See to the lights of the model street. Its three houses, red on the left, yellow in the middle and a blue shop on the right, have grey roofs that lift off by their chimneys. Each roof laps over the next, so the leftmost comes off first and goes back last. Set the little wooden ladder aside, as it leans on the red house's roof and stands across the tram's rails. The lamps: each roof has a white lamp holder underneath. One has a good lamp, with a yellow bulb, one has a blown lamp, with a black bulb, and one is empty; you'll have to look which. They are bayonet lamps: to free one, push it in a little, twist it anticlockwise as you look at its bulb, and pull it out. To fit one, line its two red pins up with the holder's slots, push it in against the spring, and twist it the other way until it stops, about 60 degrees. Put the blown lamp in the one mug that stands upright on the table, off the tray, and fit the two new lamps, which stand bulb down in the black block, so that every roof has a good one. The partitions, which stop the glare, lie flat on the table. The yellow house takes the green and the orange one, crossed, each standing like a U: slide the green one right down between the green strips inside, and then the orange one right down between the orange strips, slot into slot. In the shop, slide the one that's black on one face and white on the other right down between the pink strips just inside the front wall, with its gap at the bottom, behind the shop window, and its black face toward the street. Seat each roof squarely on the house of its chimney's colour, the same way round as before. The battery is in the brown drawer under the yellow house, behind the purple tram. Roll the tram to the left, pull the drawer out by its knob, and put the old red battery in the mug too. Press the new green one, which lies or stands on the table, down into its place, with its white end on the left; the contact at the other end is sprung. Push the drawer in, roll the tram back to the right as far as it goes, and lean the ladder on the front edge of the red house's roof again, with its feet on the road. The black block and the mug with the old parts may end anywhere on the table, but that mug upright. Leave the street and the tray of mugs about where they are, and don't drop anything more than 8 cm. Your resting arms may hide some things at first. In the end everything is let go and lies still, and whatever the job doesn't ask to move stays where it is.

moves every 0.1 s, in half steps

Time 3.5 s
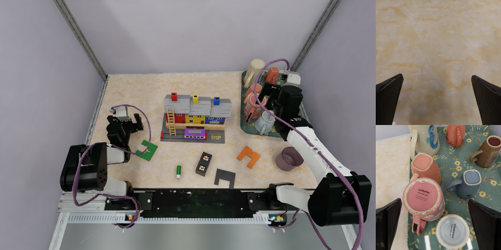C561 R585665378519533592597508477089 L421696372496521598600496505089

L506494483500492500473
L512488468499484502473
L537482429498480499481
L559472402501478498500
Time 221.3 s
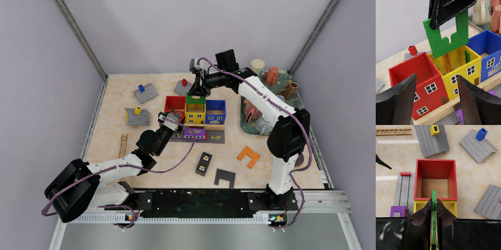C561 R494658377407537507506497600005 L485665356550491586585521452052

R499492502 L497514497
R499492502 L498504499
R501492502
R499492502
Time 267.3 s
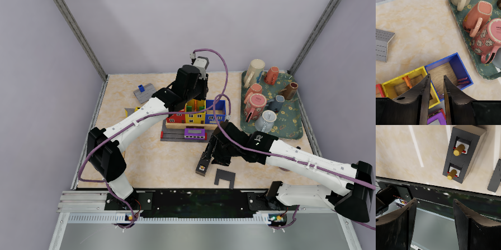C561 R513684309457586527584549478048 L515652377555545570583481447016

R544622400459494460500 L544370338493622494500
R541612428465496460500 L530348336502614486500
R538594456472500464500 L550396377504584486500
R539582469477500467500 L571448417504558493500
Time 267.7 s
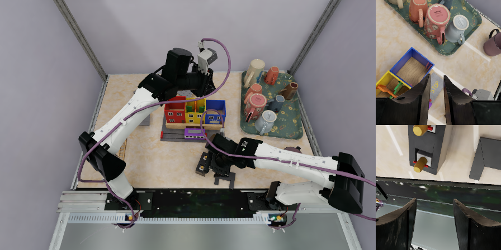C561 R514696301468593514590535476048 L521637364582542540553476418016

R538564473482500473500 L572480453505536495500
R535552476485500478500 L567502474504524499500
R539546483491502479500 L527528484497512505500
R541540492497504479500 L492526492496504509500
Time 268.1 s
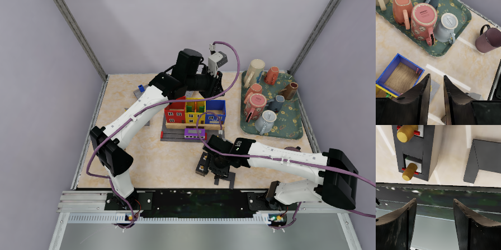C561 R515700300473596511592529475048 L529640362585543530544474414016

R539536492497504481500 L485506488498504506500
R539534492497504481500 L488502482499506504500
R538534489497504481500 L490500481499506504500
R538534489496504483500 L493498480501506504500
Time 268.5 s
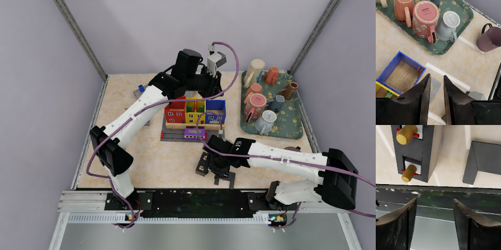C561 R515700301474596512593528475048 L528641363585544531545473415016

R538534489496502483500 L495496478501508502500
R538534487496502483500 L495494478501508502500
R538534487496502483500 L495494478501508502500
R538534487494504482500 L495494478501508502500
R538532487494504482500 L495494478501508502500
R536532487494502482500 L495494478501508502500
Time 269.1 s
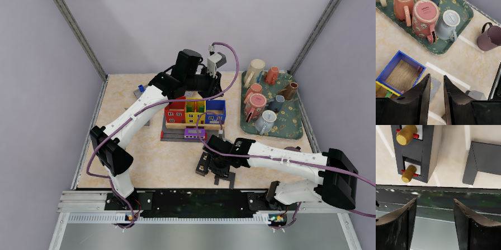C561 R515700301474596512593528475048 L528641362584544530544473414016

R538534487494502482500 L497492481501506502500
R538532487494502482500 L496490483
R536532487494502482500 L498486485
R536532487494504482500 L499484487
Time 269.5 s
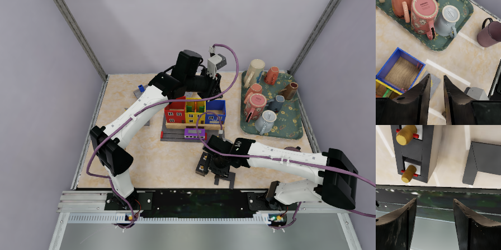C561 R515700301474596512593528475048 L527643362584546529544474414016

R536532487494504482500 L501482488
R500500500500500500500 L500500500500500500500
hold
hold
R504502499
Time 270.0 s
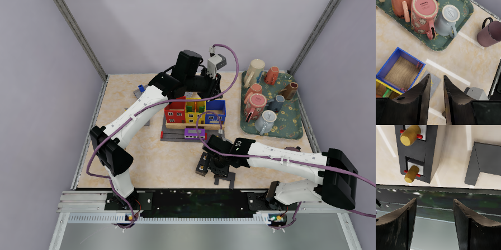C561 R515700301473595513592529475048 L527643361584546529544474414016

R507504498
R507504496
R507504496
R507504496
R507504496 L500500500
R507504496
R507504496
R507504496
R507504498
R507504498
R507504498
R507504498
R507504498
R505504497
R505504497
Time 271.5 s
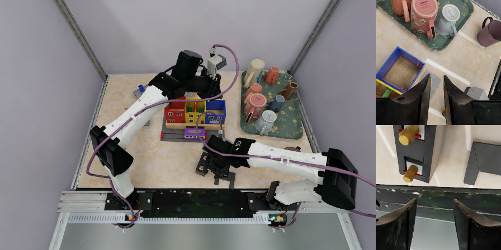C561 R515700301474596512592529475048 L527643361584547528544474414016

R502502499
R502502499
hold
hold
hold
R500500500
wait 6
R507506498499500498500 L499488498
R516512496498502493500 L498478493503502497500
R522520493499502489500 L495466488505502495500
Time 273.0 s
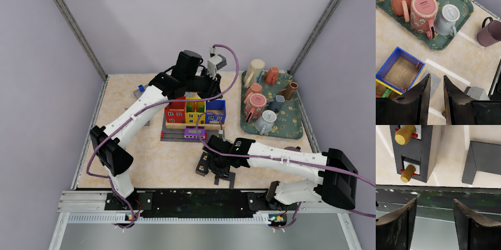C561 R516700300475596512593528475048 L527643361584546528544474414016

R531528492497504487500 L492454483508502494500
R531528492497504487500 L492450482508502492500
R531532492497502487500 L491446479510502492500
R529528493497502487500 L499474487505502495500
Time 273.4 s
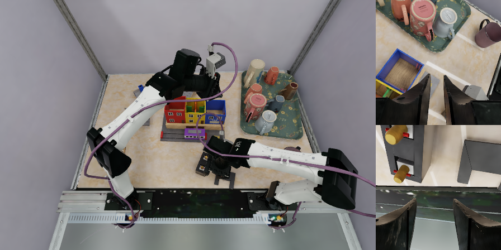C561 R517701300477597511593525474048 L526640360585544529543474413016

R524526494499502489500 L507504498500500500500
R522524495499502489500 L510516503
R522522495498502491500 L508516500
R522524495498502491500 L508514502
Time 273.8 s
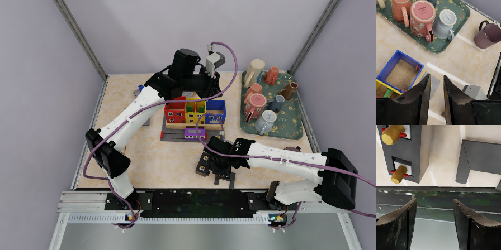C561 R517702300477597511593525474048 L526639360585543529542475413016

R522522495498502491500 L508512500
R520522495498502491500 L508512500
R519522497498502491500 L508514500
R519522497498502491500 L508514502
R519522497498502491500 L508514502
R519522497498504491500 L506512502
R519522497498502491500 L508512500
R517520496500502492500 L508512500
R515516498500502494500 L508512500
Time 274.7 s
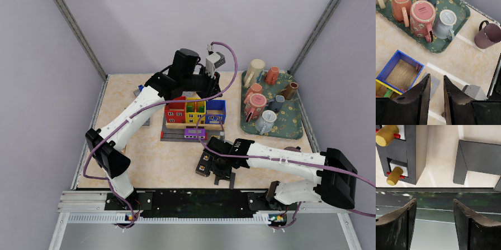C561 R518703299479597510594523474048 L526639360585543529542475413016

R515514498500502494500 L508512502
R515514498500502494500 L506512502
R513514497500502494500 L508512500
R513514497500502494500 L508512500
R513514499 L508512500
R513514497 L506512502
R513514497 L506512502
R513512497 L508512500
R513512499 L508512500
R513512497 L508512500
R513512499 L506512502
R513512499 L506512502
R513512499 L506512502
R513512499 L506512502
R513512499 L506512502
R511512499 L505512503
R509510498 L505512503
R504506499 L506512502
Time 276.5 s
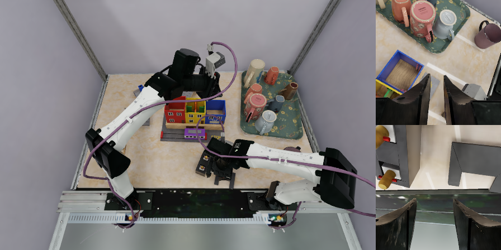C561 R520704299481598510594521474048 L526639360585543529542475413016

L506512502
L506512502
L505512503
L505512503
L505512503
L505512503
L505512503
L505512503
L505512503
L505512503
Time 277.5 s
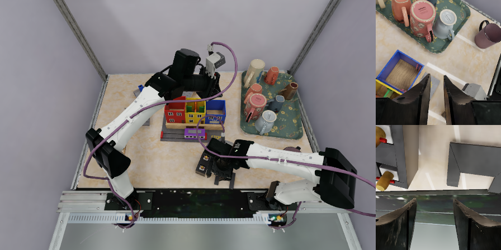C561 R520705299482598510594520473048 L526639360585543529542475413016

L503510503
L504506501
L502504501
L502504501
L502504501
L502504501
L502504501
L502504501
L502504501
L502504501
L502504501
hold
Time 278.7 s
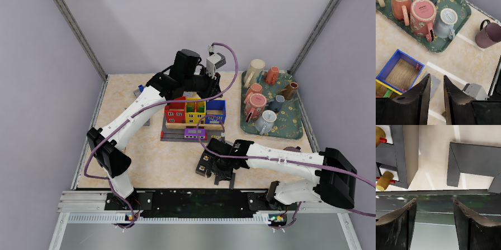C561 R520705299482598510594520473048 L527640360585544529543475413016

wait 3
R502508499499500498500
R505518497496500493500
R510534494491500485500
R512546493489500481500
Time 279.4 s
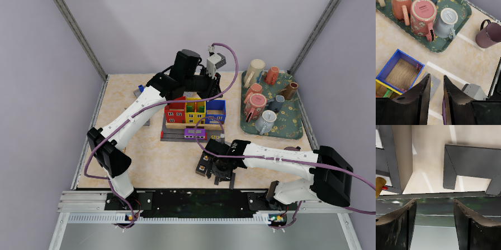C561 R521708298487599507595515473048 L527640361585544529543475413016

R513544491490500481500
R512534493491500485500
R510524494495500488500
R509522496494500490500
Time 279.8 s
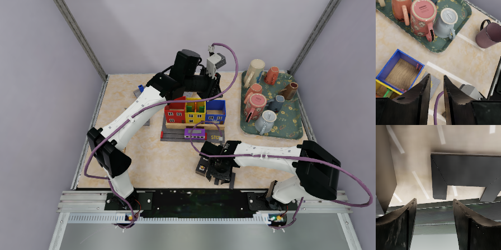C561 R523714297496600503596505473048 L527640360585544529543475413016

R510522494495500488500
R510522494495500488500
R510518494494500490500
R509516496496500493500
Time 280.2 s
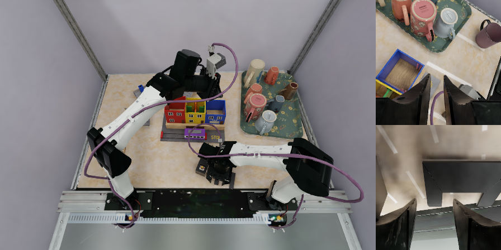C561 R524717296501600500596500473048 L527640360585544529543475413016

R507512498496500493500
R507512498496500493500
R507512498495500495500
R507512498497500495500
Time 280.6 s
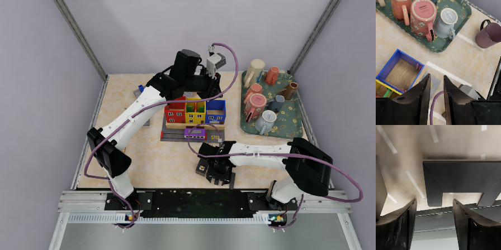C561 R524717296501600500596499473047 L527640360585544529543475413016

R507512498497500495500
R507512498497500495500
R507512498497500495500
R507512498497500495500
R507512498497500495500
R507512498497500495500
R507512498497500495500
R507512498497500495500
R507512498497500495500
R507512498497500495460
R507512498497500495460
R509510498497500495465
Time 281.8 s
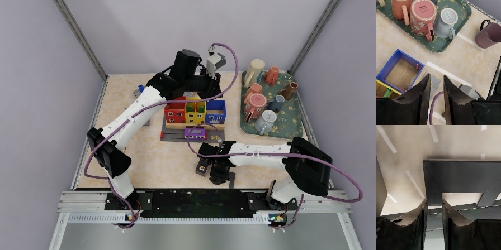C561 R524717296501600500596499473018 L527640360585544529543475413016

R509510498497500495482
R509510498497500495482
R509510498497500495482
R509510498
R509510498
R509510498
R509510498497502495490
R499484504503502505490
R489460510510502517490
R478418521524494535490
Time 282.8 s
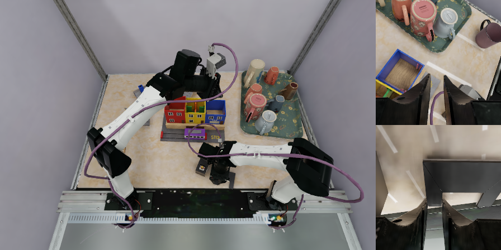C561 R524716296498600501596502473019 L527640360585544529543475413016

R467380533536488553490
R477360573564468558490
R494362602589452556490
R518376622606448538490
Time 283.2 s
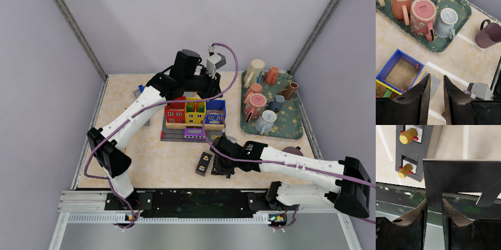C561 R520698302470593522594533487018 L527640360585544529543475413016

R527380635616452524490
R517366649623462511490
R507352657627470504490
R495332670623482497490
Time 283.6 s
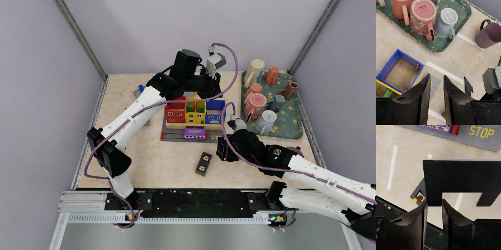C561 R525681323453564561588538529018 L527640360585544529543475413016

R487312678620494492490
R485314670608504491490
R483308661599508493490
R487328629581508498490
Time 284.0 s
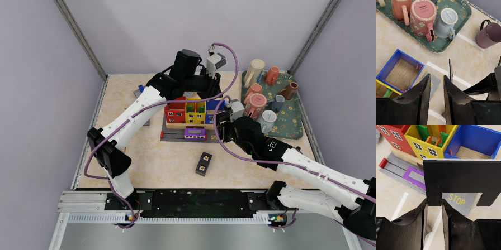C561 R523667344456539581590514542019 L527640360585544529543475413016

R494352602565510502490
R497384569546508506490
R498406549533506509490
R494446523516502508490
